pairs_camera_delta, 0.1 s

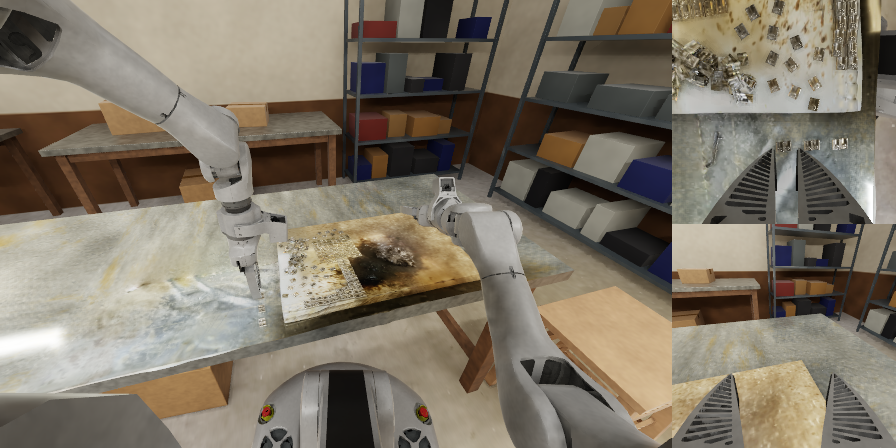R 276 -49 868, 2 -14 99, 100 -1 -2, 119. L -201 165 688, 0 84 54, 23 53 -82, 27. Base. Camera 547, 0 -84 -55

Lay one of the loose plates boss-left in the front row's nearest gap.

R: position x=+0 y=+0 z=+0 grip=-1 | L: position x=+21 y=-14 z=-14 rotation rx=+0.2 ry=+5.6 rz=+3.2 grip=-7
